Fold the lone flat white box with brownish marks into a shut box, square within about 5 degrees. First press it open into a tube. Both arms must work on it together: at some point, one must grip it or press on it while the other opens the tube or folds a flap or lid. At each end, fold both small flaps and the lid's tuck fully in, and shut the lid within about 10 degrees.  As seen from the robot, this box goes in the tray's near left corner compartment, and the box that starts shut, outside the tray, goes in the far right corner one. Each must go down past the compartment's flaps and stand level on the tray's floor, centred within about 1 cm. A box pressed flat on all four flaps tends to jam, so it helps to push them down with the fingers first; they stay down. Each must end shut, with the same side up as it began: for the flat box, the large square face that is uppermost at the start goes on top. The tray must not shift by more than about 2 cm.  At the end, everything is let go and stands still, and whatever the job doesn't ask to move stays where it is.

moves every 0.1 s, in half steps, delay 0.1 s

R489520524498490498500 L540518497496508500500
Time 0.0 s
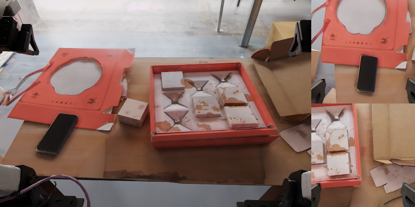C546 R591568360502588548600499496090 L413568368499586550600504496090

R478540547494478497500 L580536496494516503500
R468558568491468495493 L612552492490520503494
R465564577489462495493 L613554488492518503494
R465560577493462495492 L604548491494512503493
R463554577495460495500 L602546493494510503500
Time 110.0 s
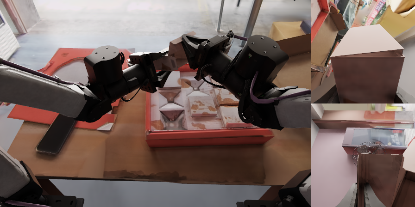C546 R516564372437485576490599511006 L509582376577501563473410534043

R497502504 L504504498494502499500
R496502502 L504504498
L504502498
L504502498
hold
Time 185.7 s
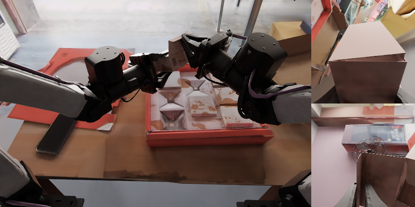C546 R516565374434486574489599508011 L509583376578502563473411537042

R500492500502500500505
R500488500
R507490493
R514490486
R523494475
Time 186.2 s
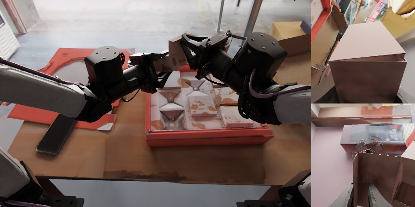C546 R516565373434487574489599507015 L509582376578501563472411536042

R532502468 L500504500
R541512459502502500495 L502512502517498520500
R547514454504500500495 L502514502537498538500
R548520452506500497494 L502514502561498557500
R548528452506498497495 L500514502577498571500
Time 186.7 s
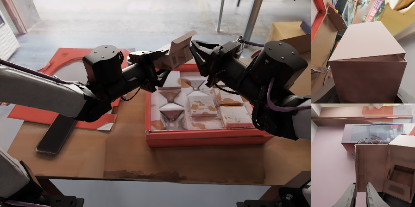C546 R524566364434486574489599509009 L509580376578500563482404522042

R537538457505498495495 L500510504588498580500
R530544464505498493500 L499506504593498583500
R515540476507500493500 L499496506595498585500
R508534487509502493500 L499486506597498587500
R502514498512502497500 L499488506570498564500
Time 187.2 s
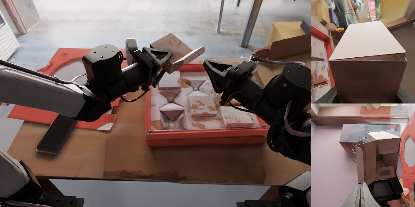C546 R529576358434490574492599507000 L508579376577500563526409468043

R500494504514502500500 L499496506544500543500
R500482504514502502500 L501510506519500526500
R502478500514502502500 L501518506506500517500
R504476498514502502500 L501514508501500512500
R503478496514502502500 L501512508499500508500
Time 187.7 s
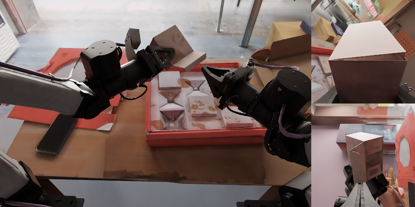C546 R529578359433491574493600506000 L508577376577500564540423451042

R503478496514502502500 L501510506
R503478496512502503500 L500510504
R504482498510502503500 L500510502
R504490498508502501500 L500506502
R502494500 L500504502
